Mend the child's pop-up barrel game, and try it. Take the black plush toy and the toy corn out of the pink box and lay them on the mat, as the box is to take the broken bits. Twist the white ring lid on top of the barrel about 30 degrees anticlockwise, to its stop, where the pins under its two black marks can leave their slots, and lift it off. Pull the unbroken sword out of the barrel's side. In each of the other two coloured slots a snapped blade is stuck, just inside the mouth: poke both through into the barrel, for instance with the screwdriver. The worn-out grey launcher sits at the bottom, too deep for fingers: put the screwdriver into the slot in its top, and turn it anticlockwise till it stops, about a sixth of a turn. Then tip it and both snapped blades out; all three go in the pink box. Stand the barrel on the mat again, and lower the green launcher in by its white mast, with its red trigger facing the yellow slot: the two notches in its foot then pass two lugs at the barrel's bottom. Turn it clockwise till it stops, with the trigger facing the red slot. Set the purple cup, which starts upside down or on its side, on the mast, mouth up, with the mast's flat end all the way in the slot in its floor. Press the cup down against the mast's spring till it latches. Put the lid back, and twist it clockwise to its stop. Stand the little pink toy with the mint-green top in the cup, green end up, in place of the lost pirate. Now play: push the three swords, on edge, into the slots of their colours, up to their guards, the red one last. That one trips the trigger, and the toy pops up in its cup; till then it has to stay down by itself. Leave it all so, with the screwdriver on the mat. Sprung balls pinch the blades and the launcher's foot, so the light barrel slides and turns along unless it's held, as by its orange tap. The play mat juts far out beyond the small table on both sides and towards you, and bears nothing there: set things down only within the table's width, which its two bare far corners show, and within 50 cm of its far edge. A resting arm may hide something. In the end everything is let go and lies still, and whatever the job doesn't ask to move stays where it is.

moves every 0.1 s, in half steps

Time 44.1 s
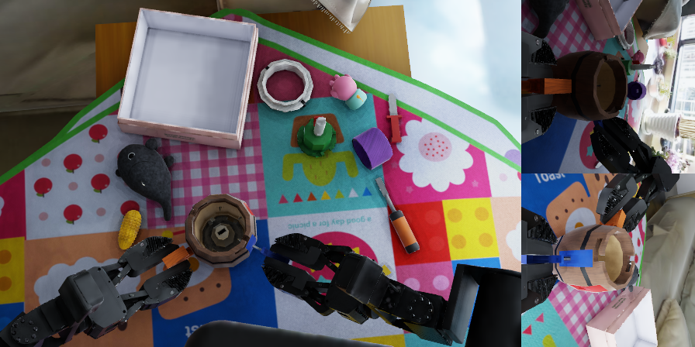C577 R500766282422550538544501590009e617686234 L466765282573547549555500417016e383680196

R549500475
R529504453502492502492
R506506432502484504492
R499510448500488504492
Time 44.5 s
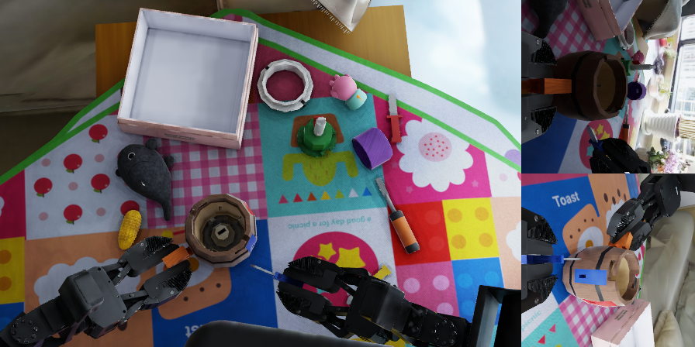C577 R504766274419547534539500592009e620682232 L466765282573547549556500417016e383680196

R478512469500488504492
R451514473502484504492
R441512471502484506492
R443512483502488504492e468540494
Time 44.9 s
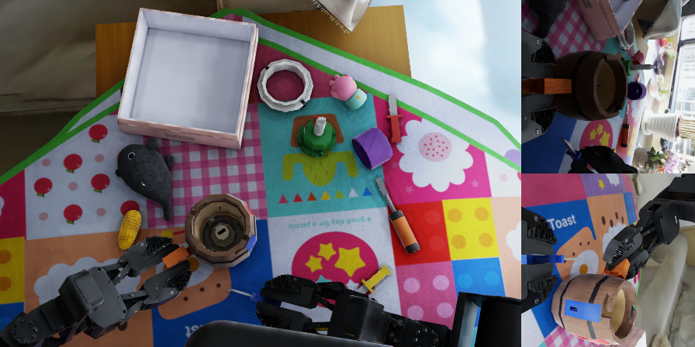C577 R494768266414544525528501596010e616688232 L466765282573547549556500417016e383680196

R446512491502490502492e466538494
R454508498502494502492
R468508500
R482516503502498500492
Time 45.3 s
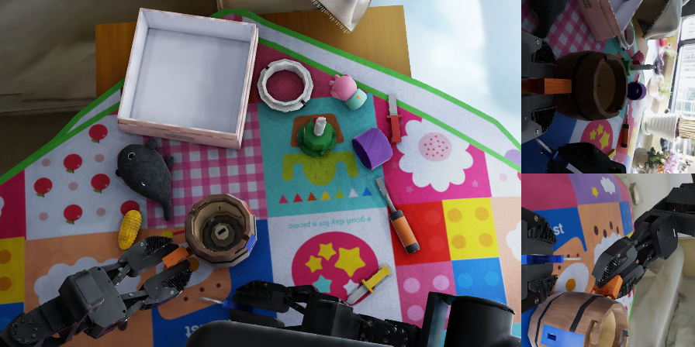C577 R485769265412542521524501597010e610694231 L466765282573547549556500417016e383680196

R492522504
R496526502
R496518502
R500516502
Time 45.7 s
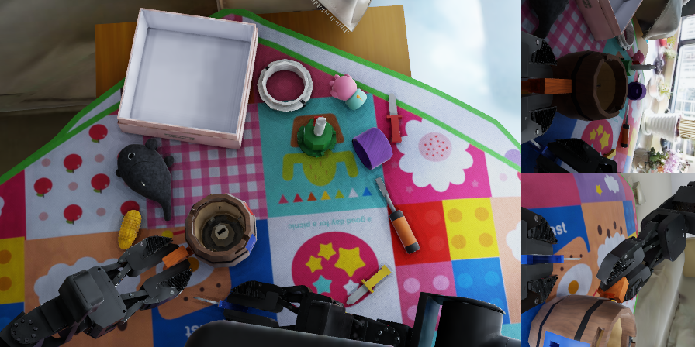C577 R483774265412542521523500597010e607697231 L466765282573547549556500417016e383680196

R502516502
R504518502
R502516500
R504512500
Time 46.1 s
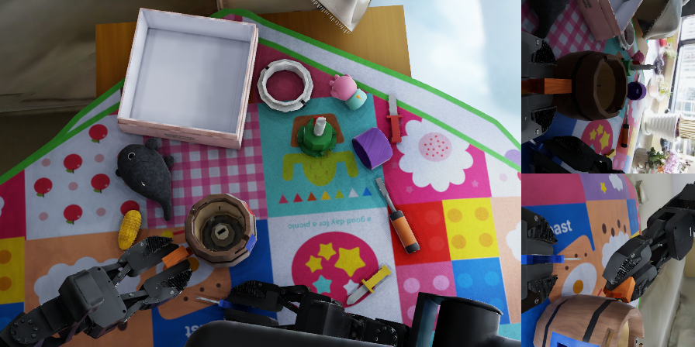C577 R483776265412542521524500597010e606698231 L466765282573547549556500417016e383680196

R502506500500498500526
R502504500500498500526
R502502502500500500522
R502502502500500500509
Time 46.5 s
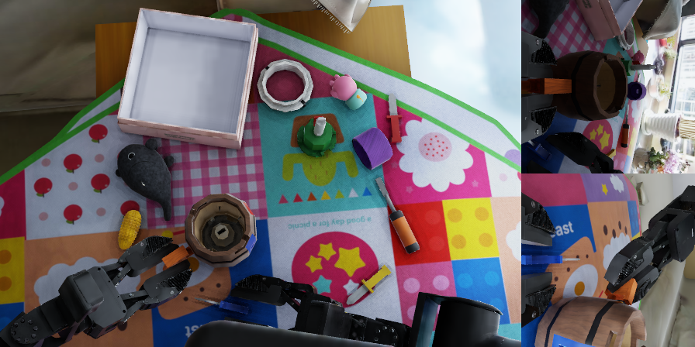C577 R483777265411542520523501597033e606698231 L466765282573547549556500417016e383680196

hold
hold
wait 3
R524488495 L498484502500506500490
R549476489 L496468502500512500490
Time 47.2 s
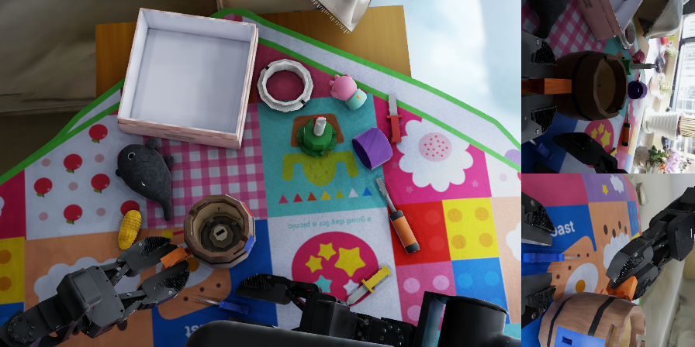C577 R486776265411542520522500597033e608696231 L465765282574549547554499416016e382679197

R564476495494506494500 L494472504502522500490
R566478504491512487500 L498476508504530498490
R542482506494508492500 L497484512504520498490
R533486512491512487500 L497484512504522496490
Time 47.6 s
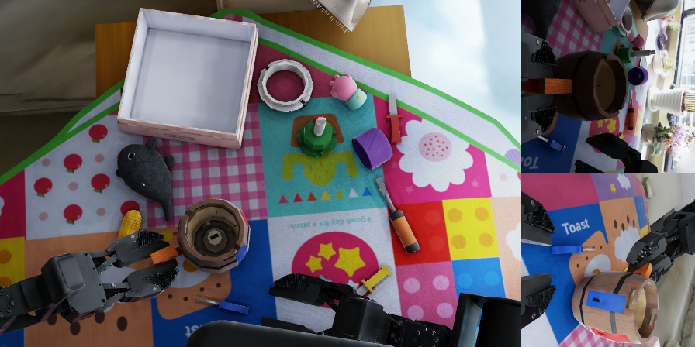C577 R498773265416550523529504596033e617687230 L462763282580549534539499408016e381678201

R545492522483520479500 L500484506502532496490
R552488531481520477500 L493482514504534498490
R548486533483520477500 L493480516504534496490
R550486535483520477500 L497492512504526496490
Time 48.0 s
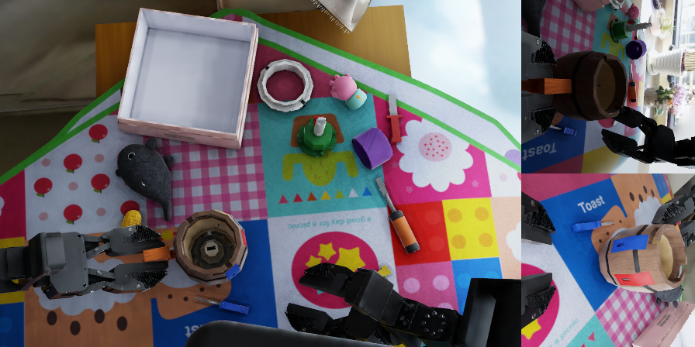C577 R509773270431567526545512588033e621681232 L459762282586549514517499401016e383683206

R550486533483520477500 L499504512504518498490
R552486537485520477500e508486508 L506514506502510498490
R550486537485520477500e502492508 L510520507
R552488535483522475505 L510510503
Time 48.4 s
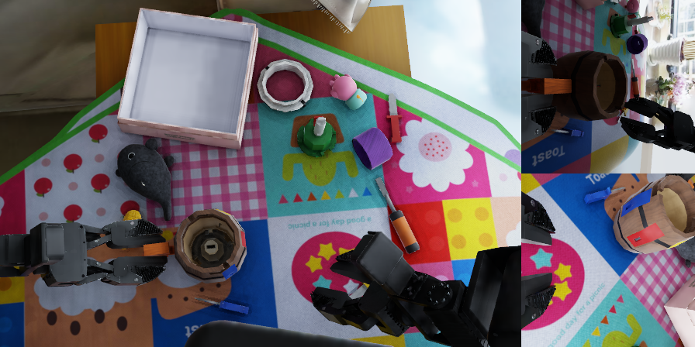C577 R519772274445580525559515580033e623677234 L459765284587548510511500401016e386687209

R552488535483520475505 L506504496
R552486543485520477505 L504502494
R554488543485522477500 L504502494
R558492543485522475500 L504502494
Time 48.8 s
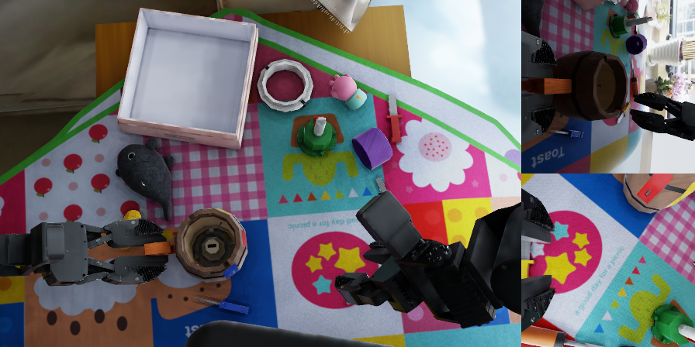C577 R532770280467592519574514565039e620678240 L460765284587548510511500401016e387688210

R556492541485520475500 L504502494
R558492541483522475500 L504502494
R554494541485520477500 L504502494
R536496532493512486500 L504502494
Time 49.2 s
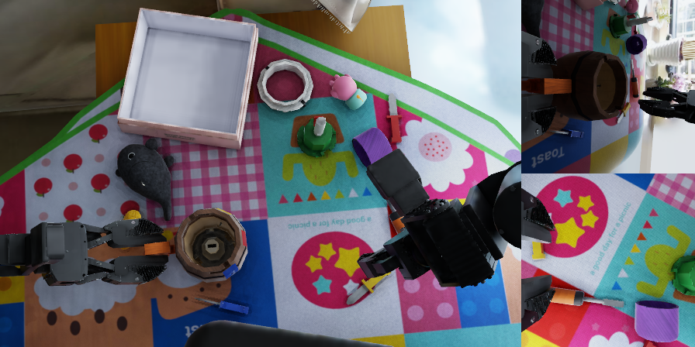C577 R542769286484598511584508553039e616681247 L460765284587548510511500401016e387688210

R529496524493510488500 L504502494
R529498516491510487500 L504502494
R527500517493510488500 L504502494
R523500511493508490500 L504502494
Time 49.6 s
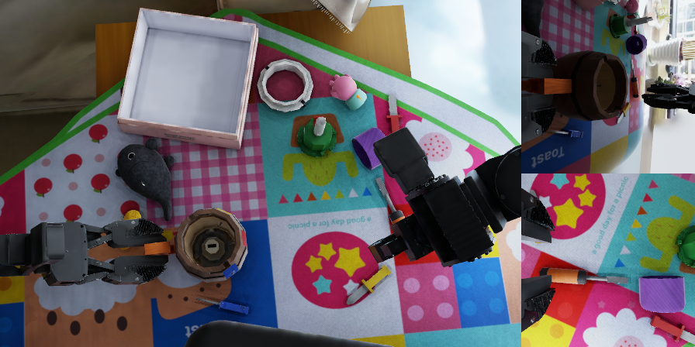C577 R547768289492600506588504547039e614681250 L460765284587548510511500401016e387688210

R518500509494506494500 L504502494
R518500509496506494500 L504502494
R516498507496504494500e492506506 L504502494
R514498507496504494500 L504502494
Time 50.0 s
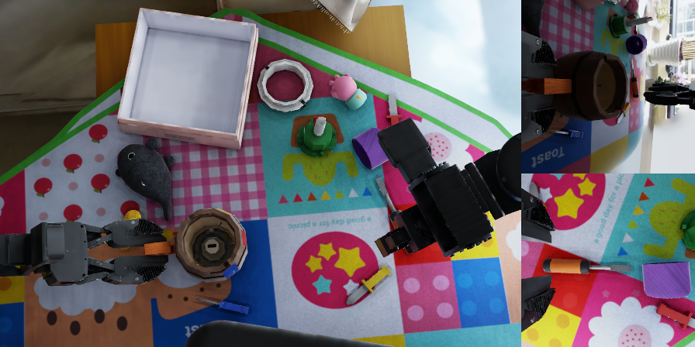C577 R550768290497600502590502543039e613681252 L460765284587548510511500401016e387688210

R513498511496506494500 L504502494
R512500509496504494500 L504502494
R506500504 L504502494
L504502494
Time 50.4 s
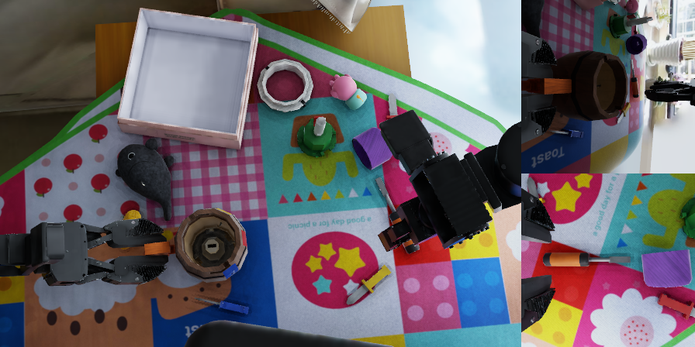C577 R552768291500600500591500541039e612682253 L460765284587548510511500401016e387688210

L504502494
L504502494
L504502494
L504502494
L504502494
L504502494
R500520498 L504502494
R500536498 L504502494
R500530494 L504502494
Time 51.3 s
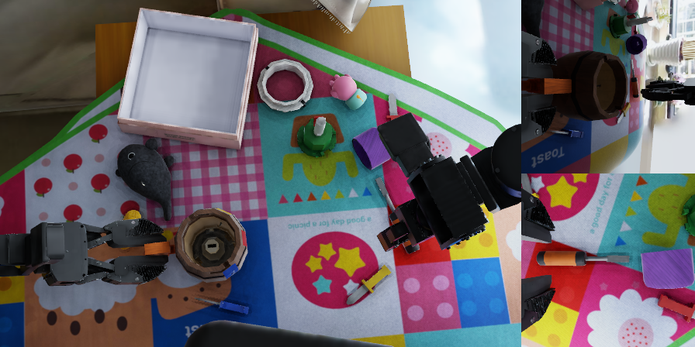C577 R552771292500600501591499541039e611683253 L460765284587548510511500401016e387688210

R500526494 L504500494
R500526496 L504500494
R500524494 L504500494
R500520496 L504500494
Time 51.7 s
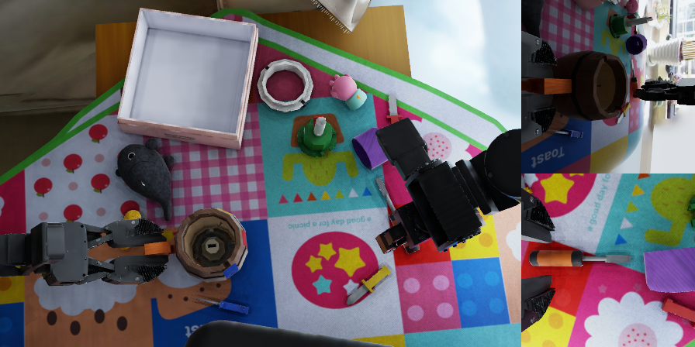C577 R552776292500600501591499541039e610685253 L460765284587548510511500401016e387688210

R500518496 L504500494
R500518496 L502500496
R500518496 L502500496
R498516494 L502500496
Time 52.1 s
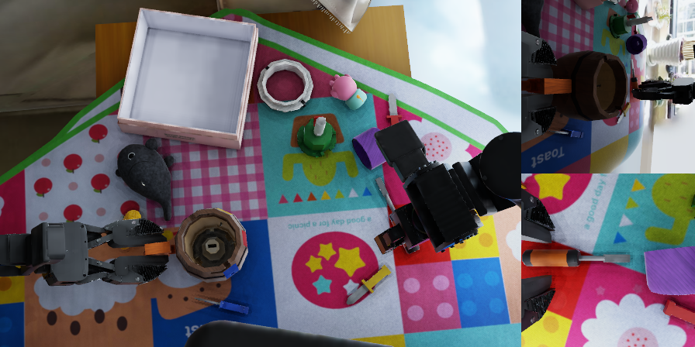C577 R552779292500600501591499541039e609686253 L460765284587548510511500401016e387688210

R498510494 L502500496
R500506496
R500504498500502502461
R500504498500502500461
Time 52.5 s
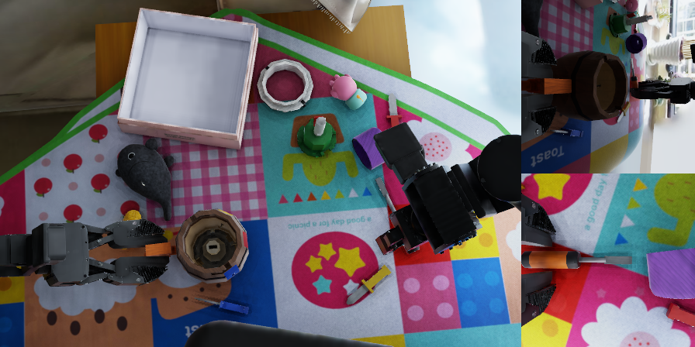C577 R552780291500600500591500541025e609686252 L460765284587548510511500401016e387688210

R500502498500502500471
R502502500500500500481
R500502498500500500481
R500502498500500500481
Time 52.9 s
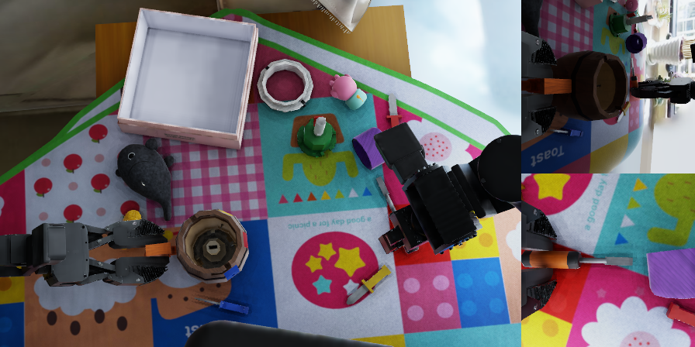C577 R552780291500600500591500541020e609686252 L460765284587548509511500401016e387688210

R500502500
R496474498504500500490
R492446498508500502490
R476452499522494507490
R462472498534490510490
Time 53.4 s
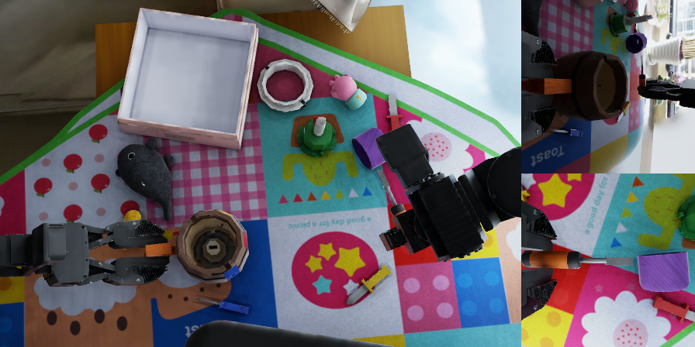C577 R550773292498599512591496542020e613684248 L460765284587548509511500401016e387688210

R451484481536490510490
R451486481536490510490
R451486479536492508490
R453488479536492504490
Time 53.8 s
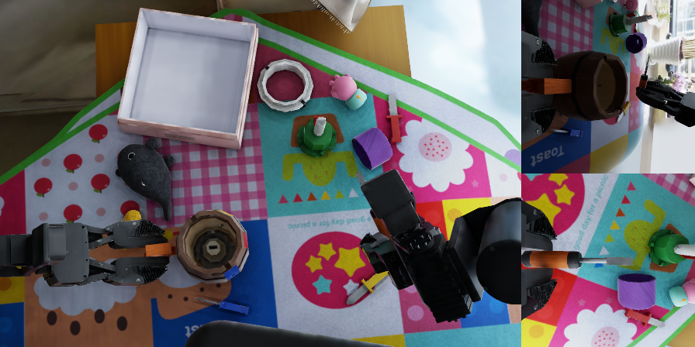C577 R542770292493592540588487546020e616685239 L460765284587548509511500401016e387688210

R453492471534492500490
R453494473534494498490
R455496476532494494490
R459496476531494490490
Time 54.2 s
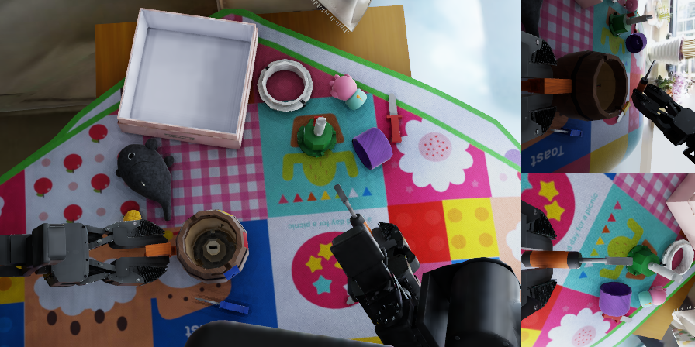C577 R535769290495579560585472544020e614690232 L460765284587548509511500401016e387688210

R463496482531494486490e458550464
R465500486529494482490e452550463
R473504487525494477490
R476502491525492475490
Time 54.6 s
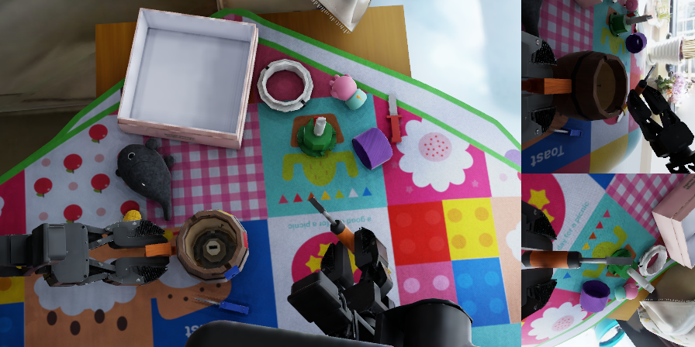C577 R528767289502561579577448538020e603701226 L460765284587548509511500401016e387688210

R478502495525490473490
R478500499523490473490e451532475
R480500501522488471490e454530469
R486506497520490471490
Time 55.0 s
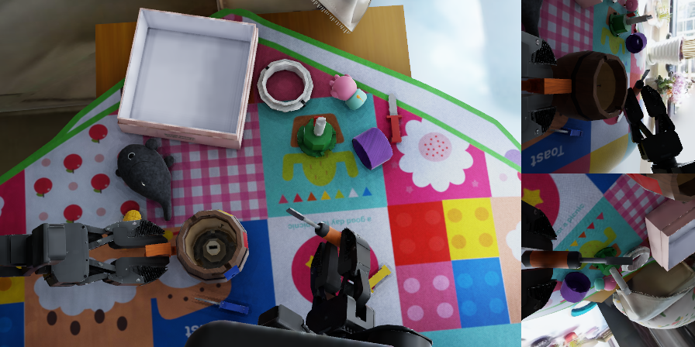C577 R524766290507544589561428531020e594707223 L460765284587548509511500401016e387688210

R488504501520488469490
R486502503520486469490
R486500507520486469490e467516482
R488502505518486469490e469514476
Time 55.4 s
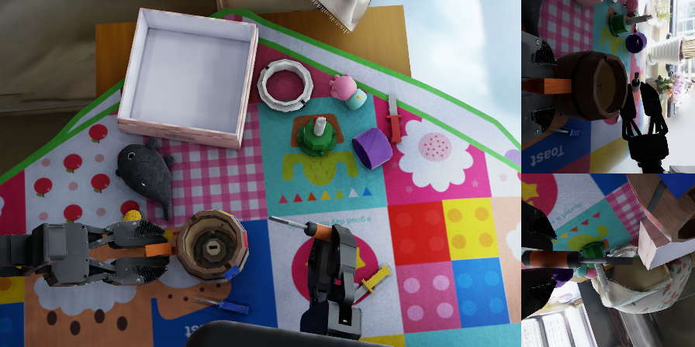C577 R521765292506528596540411524020e587710223 L460765284587548509511500401016e387688210

R492508496514486469490
R492504502516484467490
R488500507516482467490
R488500507516482469490e484506501
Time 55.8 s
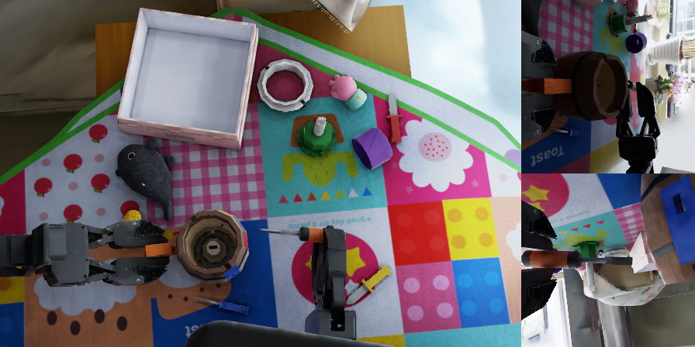C577 R520766292501518598519403518020e583712224 L460765284587548509511500401016e387688210

R490500507516480469490e488504497
R492508498512482469490
R492506500511486475490
R492498506509488482490
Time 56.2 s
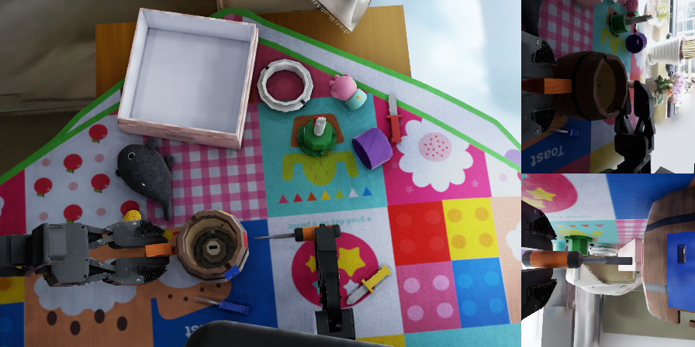C577 R518765293491508599495400508020e581712225 L460765284587548509511500401016e387688210

R496498502505494490490
Re500500494
hold
R500504498
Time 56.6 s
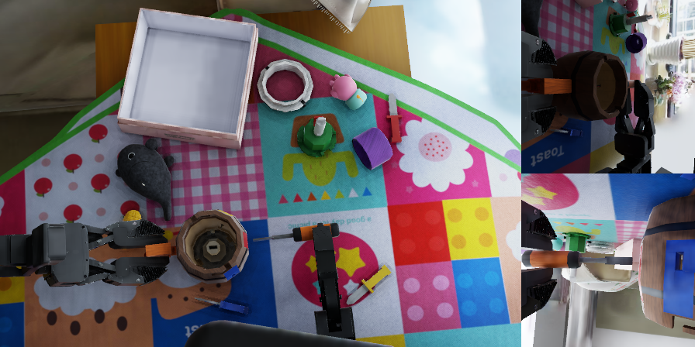C577 R518765293489507599491401506020e581712225 L460765284587548509511500401016e387688210

hold
hold
hold
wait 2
R498500494
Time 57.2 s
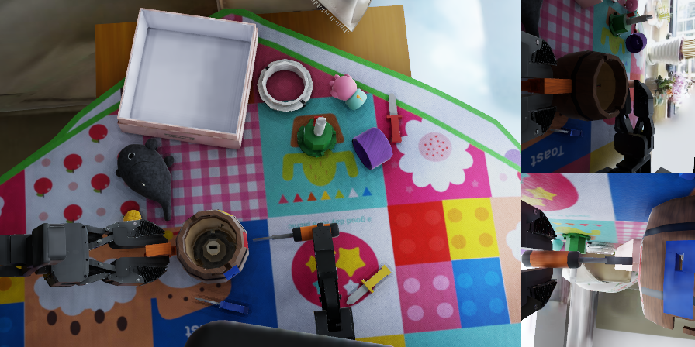C577 R518765293489507599492401506020e581712225 L460765284587548509511500401016e387688210

R497500490
R490500491
R484500495
R480498497
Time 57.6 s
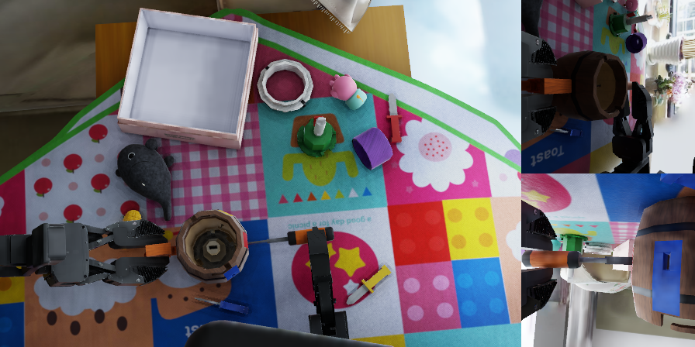C577 R515765292490507599492401506020e579713224 L460765284587548509511500401016e387688210

R486498497e487504485
R488500497e489504483
R488504495
R484502497
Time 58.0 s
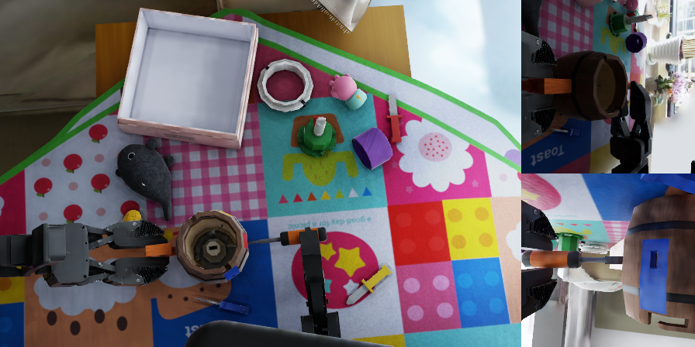C577 R513765292490507599492401506020e577714222 L460765284587548509511500401016e387688210

R488500497
R488500497
R486500497
R490500497
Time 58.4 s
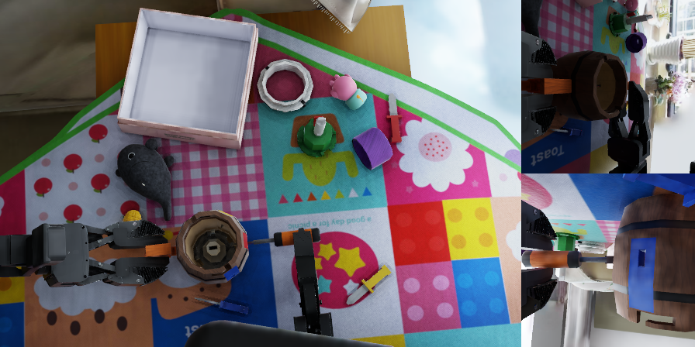C577 R510765291490507599492401506020e574714222 L460765284587548509511500401016e387688210

R496502498
hold
hold
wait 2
R524500501
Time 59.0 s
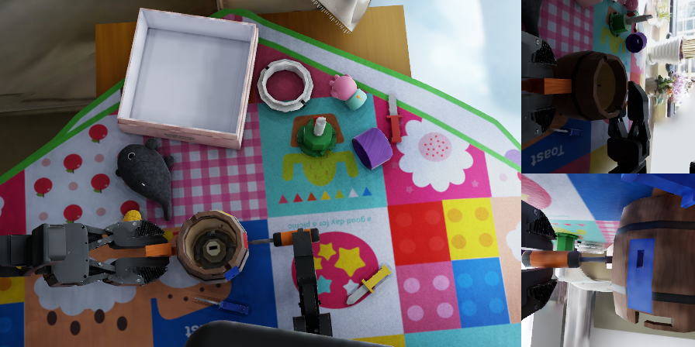C577 R510765291490507599492401506020e574714222 L460765284587548509511500401016e387688210

R550500505
R551484523500488500490
R540468538500476500490
R517454557502466500490
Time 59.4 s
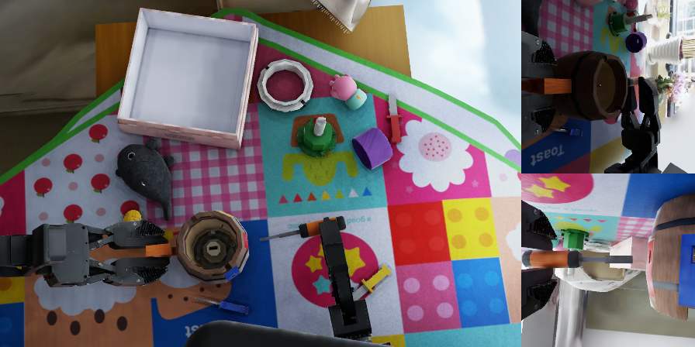C577 R520763296478508597490401506020e590708230 L460765284587548509511500401016e387688210

R499454560502462502490
R487460561502460502490e570436576
R485470559502460500490e559434565
R479482557502460500490
